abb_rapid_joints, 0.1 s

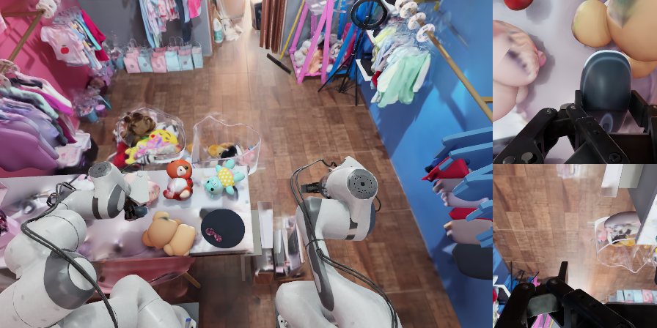R joints -4 -64 -8 -160 -4 126 -10, 345 -311 412, 48 0 -88, -1 100 0, 88. L joints -46 -21 68 -147 30 139 -102, 416 403 172, 5 0 -100, -99 -16 -5, 52. Camera -136 -31 1270, 57 -3 -82, -6 -100 0
T_ROB_R: MoveAbsJ [-3.8,-63.7,-7.5,-160.0,-3.7,125.6,-9.6], vmax, fine, tool0;
T_ROB_R: g_MoveTo 87.6;
T_ROB_L: MoveAbsJ [-45.8,-21.2,68.4,-147.3,29.7,138.7,-101.7], vmax, fine, tool0;
T_ROB_L: g_MoveTo 52.0;

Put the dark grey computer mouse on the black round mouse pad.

T_ROB_L: MoveAbsJ [-44.4,-22.4,65.3,-148.8,30.0,135.8,-104.3], vmax, fine, tool0;
T_ROB_L: g_MoveTo 11.3;
